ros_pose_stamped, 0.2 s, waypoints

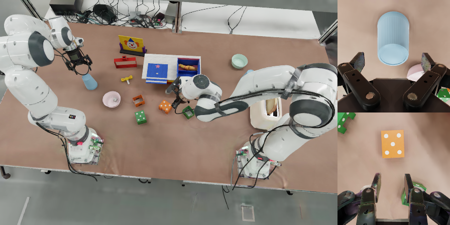R 221 -24 176, 16 28 -95, 85 -53 -1, 34. L 415 599 132, -31 -16 -94, 45 -89 0, 85. Camera -292 -4 1190, 40 2 -92, 8 -100 2
right_pose: {position: {x: 0.2214, y: -0.0236, z: 0.1762}, orientation: {x: -0.863, y: -0.478, z: -0.141, w: 0.082}}
right_gripper: {position: 0.0342}
left_pose: {position: {x: 0.4153, y: 0.5992, z: 0.1324}, orientation: {x: 0.957, y: 0.229, z: -0.171, w: 0.040}}
left_gripper: {position: 0.0848}

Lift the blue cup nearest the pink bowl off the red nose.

right_pose: {position: {x: 0.2146, y: -0.0295, z: 0.1770}, orientation: {x: -0.850, y: -0.497, z: -0.149, w: 0.088}}
right_gripper: {position: 0.0337}
left_pose: {position: {x: 0.4155, y: 0.5993, z: 0.1324}, orientation: {x: 0.957, y: 0.229, z: -0.171, w: 0.040}}
left_gripper: {position: 0.0850}
